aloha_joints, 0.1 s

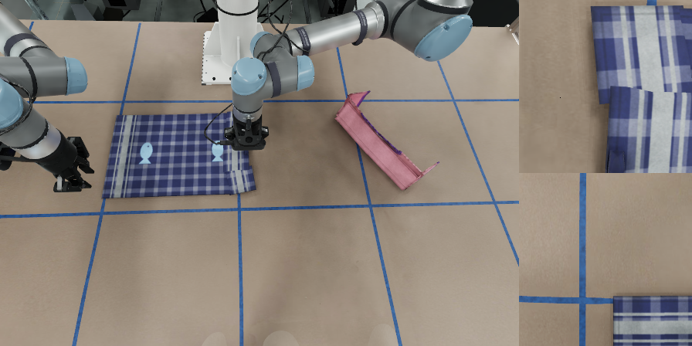R joints 55 -69 98 -89 125 135, 550 -387 143, 0 0 -100, -100 1 0, 37. L joints -25 -139 -81 -94 -107 -74, 403 17 35, 0 -1 -100, 2 -100 1, 12. Camera 851 -5 809, -41 7 -91, 5 100 5
[-0.444, -2.419, -1.418, -1.638, -1.867, -1.283, 0.13, 0.951, -1.199, 1.703, -1.560, 2.177, 2.354, 0.42]

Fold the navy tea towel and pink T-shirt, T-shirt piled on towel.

[-0.442, -2.412, -1.410, -1.653, -1.866, -1.283, 0.34, 0.951, -1.199, 1.703, -1.560, 2.177, 2.354, 0.42]
